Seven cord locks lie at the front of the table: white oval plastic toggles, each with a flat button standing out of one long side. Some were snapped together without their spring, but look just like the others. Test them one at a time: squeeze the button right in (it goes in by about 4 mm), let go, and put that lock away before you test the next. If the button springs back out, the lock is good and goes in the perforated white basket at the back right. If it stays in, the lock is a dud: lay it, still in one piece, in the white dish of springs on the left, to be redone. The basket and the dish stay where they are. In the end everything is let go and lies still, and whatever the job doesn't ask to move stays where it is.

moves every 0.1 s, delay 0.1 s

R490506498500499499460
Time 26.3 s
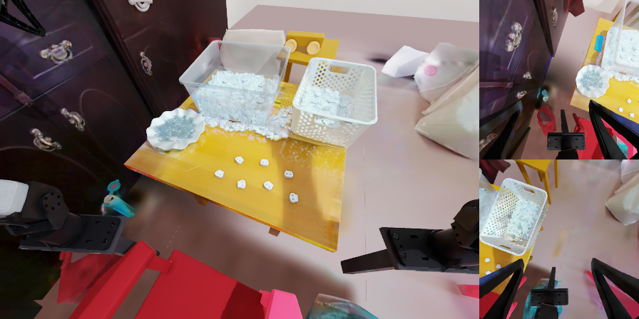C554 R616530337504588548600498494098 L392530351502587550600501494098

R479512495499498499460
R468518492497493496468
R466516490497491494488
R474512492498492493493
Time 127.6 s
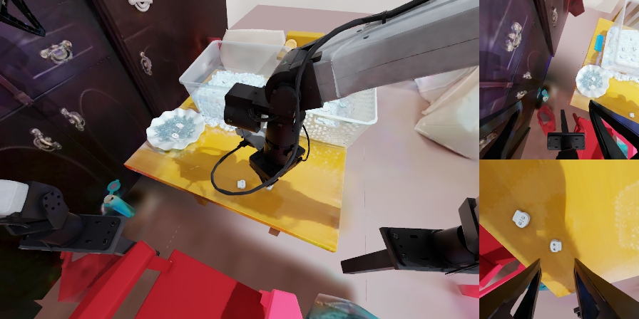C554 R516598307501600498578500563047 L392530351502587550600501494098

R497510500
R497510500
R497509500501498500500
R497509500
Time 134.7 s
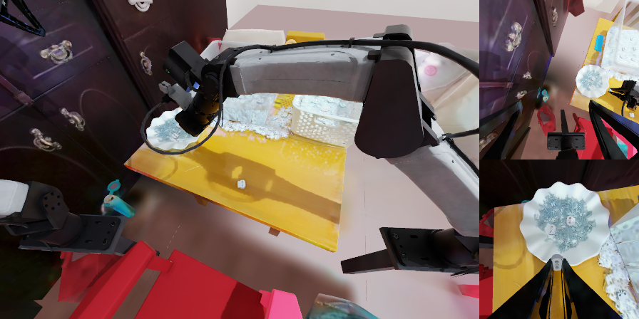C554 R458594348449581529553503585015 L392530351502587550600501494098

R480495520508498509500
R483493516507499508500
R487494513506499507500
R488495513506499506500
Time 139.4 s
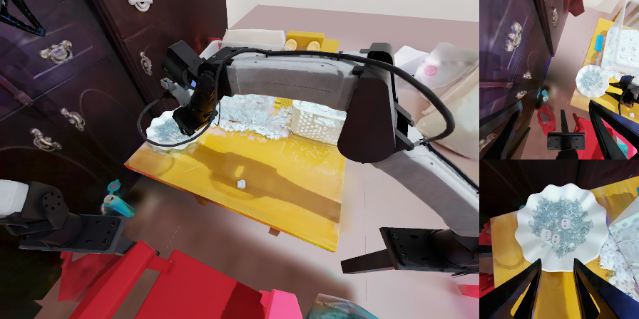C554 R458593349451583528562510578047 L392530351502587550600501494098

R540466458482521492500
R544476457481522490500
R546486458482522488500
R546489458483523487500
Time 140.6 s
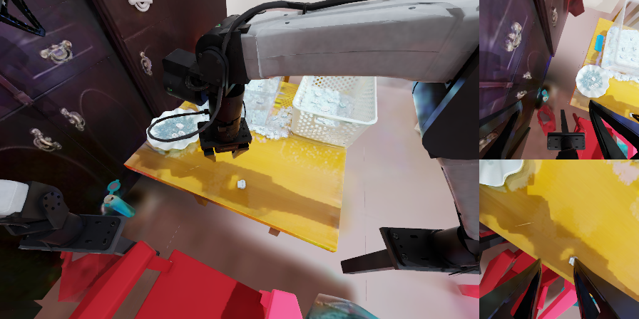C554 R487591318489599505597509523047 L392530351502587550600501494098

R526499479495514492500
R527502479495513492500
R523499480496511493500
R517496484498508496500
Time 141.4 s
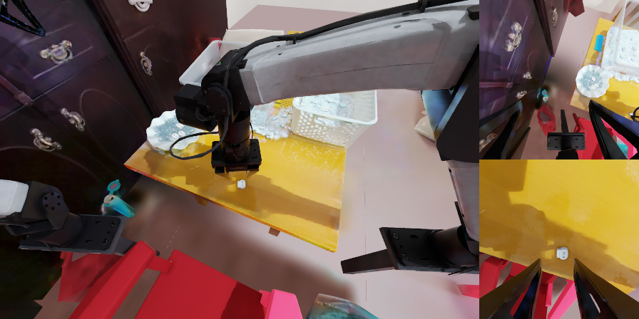C554 R495599311501600498600500505047 L392530351502587550600501494098

R509492491
R510492491
R509489492
R508486492
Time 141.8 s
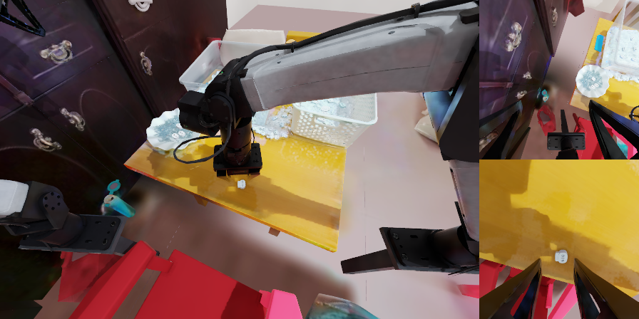C554 R495602310500600498600500504047 L392530351502587550600501494098

R507485492
R508485492
R509485492
R510485492
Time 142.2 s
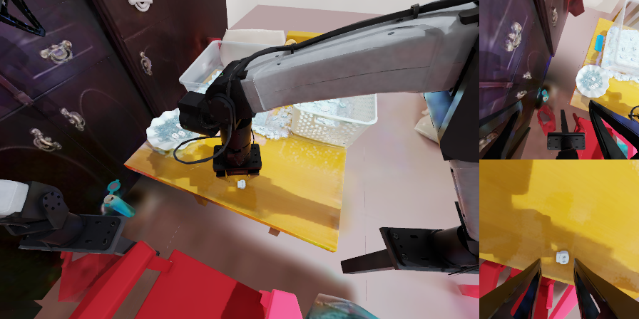C554 R495602310500600498600501504047 L392530351502587550600501494098

R510485492
R510485492
R510485492
R510484492
R510485492
R509486493
R510490493499501497500
R511493493499501496500
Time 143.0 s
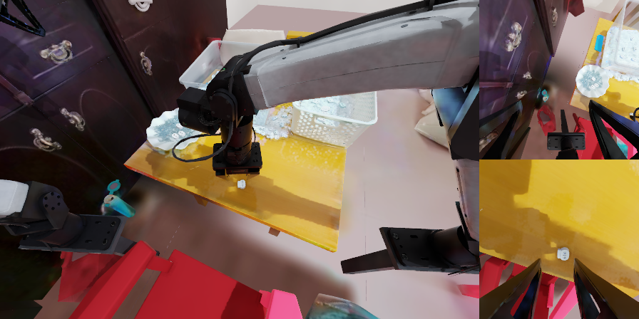C554 R495600310498600499600502504047 L392530351502587550600501494098

R511493493499501496500
R510493494499500496500
R510493494499500496500
R510493494499500496500
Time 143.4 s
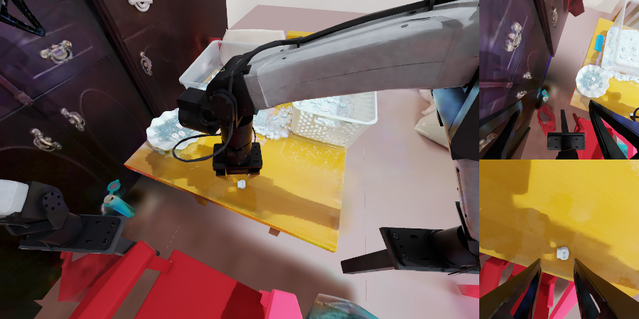C554 R495600310498600499600502503047 L392530351502587550600501494098

R509493494500500497500
R509493495500500497500
R509493495500500497500
R509493495500500497500
R509493495500500497500
R509493495500500497500
R508493496
R507494497
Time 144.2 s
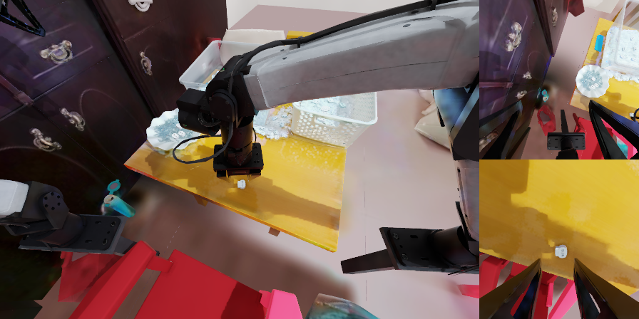C554 R496600309500600498600500504047 L392530351502587550600501494098

R505496500
R504499500
R503500501
R503500501
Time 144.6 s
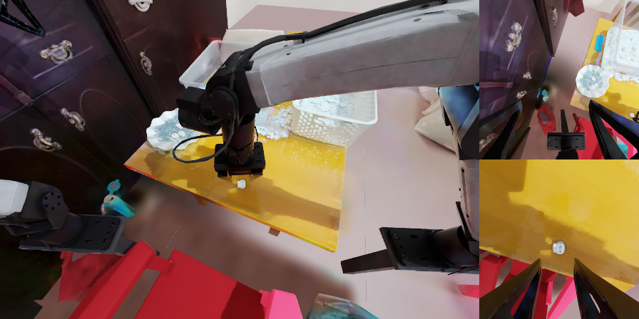C554 R496599308500600498600500504047 L392530351502587550600501494098

R503499501
R503503501
R503505502500502499500
R503507502
R502508503
R500510503
R499509504501502501500
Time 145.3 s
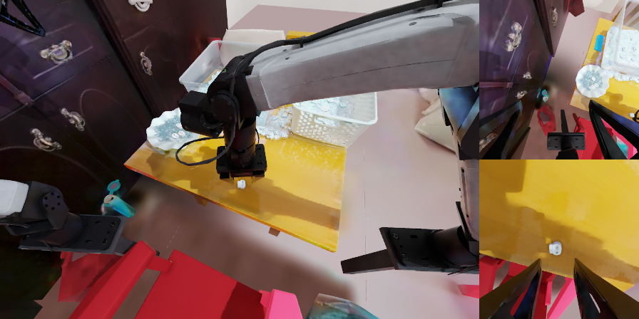C554 R498600307502600497600498503047 L392530351502587550600501494098

R498510505
R498510505
R497509505
R497510504
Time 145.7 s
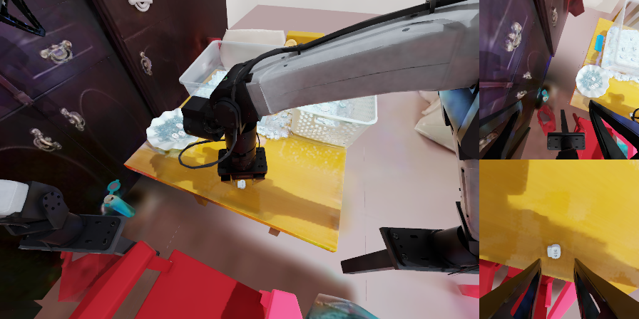C554 R498603307502600497600498502047 L392530351502587550600501494098

R497511504
R499512504
R499513504
R499514504
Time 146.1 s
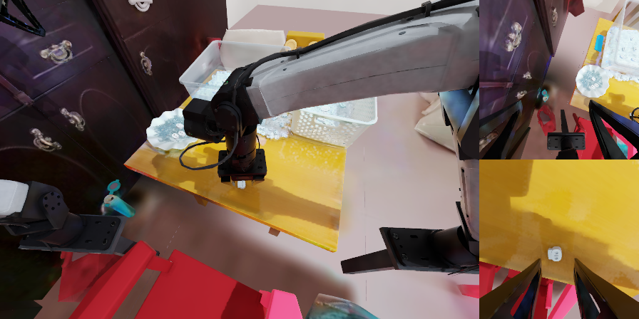C554 R498604307501600497600499502047 L392530351502587550600501494098

R499513504
R499514504
R499515504
R499516504
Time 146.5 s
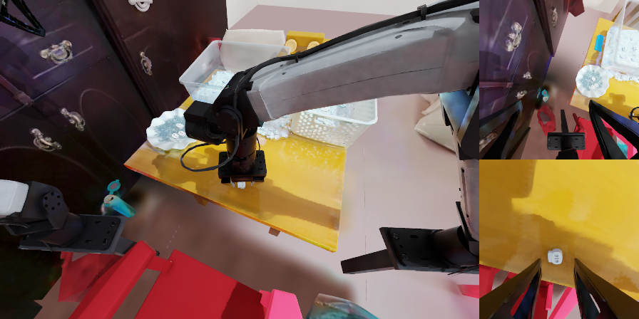C554 R498605308501600498600499502047 L392530351502587550600501494098

R499517504
R500519503
R501521503
R501522503
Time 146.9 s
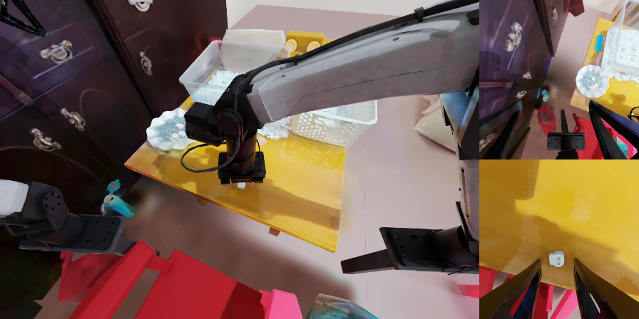C554 R497606308499600498600501502047 L392530351502587550600501494098

R501523503
R501524503
R502526503500501497500
R500500500500500500500
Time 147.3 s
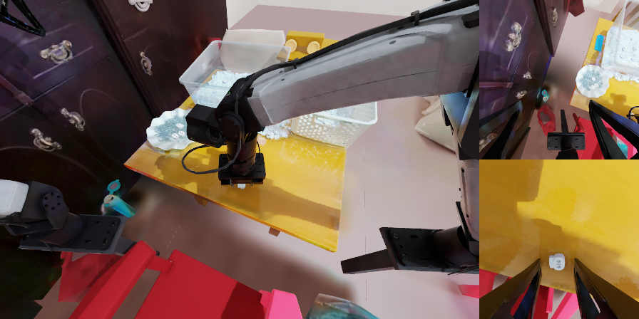C554 R497607308499600498600501502047 L392530351502587550600501494098

hold
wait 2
R500501500500500500462
R500501500500500500462
R500501500500500500479
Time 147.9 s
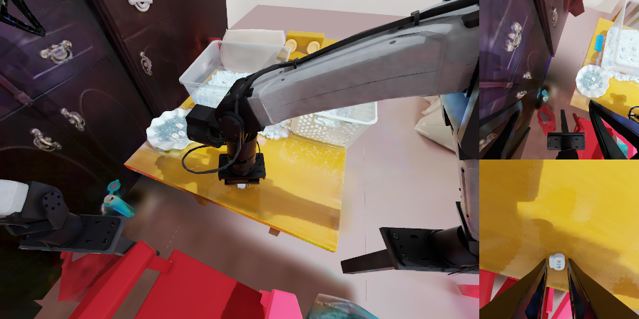C554 R497607308499600498600501502023 L392530351502587550600501494098

R500501500500500500494
R500501500500500500494
R500501500500500500494
R500501500500500500504
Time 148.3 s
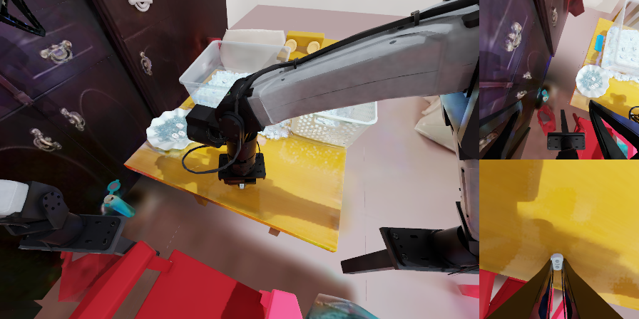C554 R497607308499600498600501502015 L392530351502587550600501494098

hold
R500501500500500500518
R500501500500500500518
R500501500500500500512
hold
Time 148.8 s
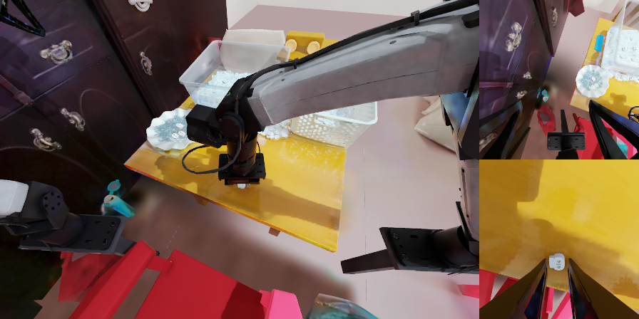C554 R497607308499600498600501502032 L392530351502587550600501494098

hold
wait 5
R500501500500500500478
R500501500500500500478
R499500501500500500487
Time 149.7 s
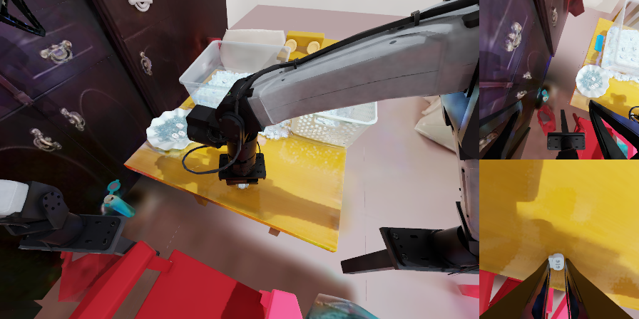C554 R497608308499600498600501502019 L392530351502587550600501494098

R498500501500500500495
R498500501500500500495
R498500501500500500495
R499487502500499501505
R501473503500498501500
R507452509501492503500
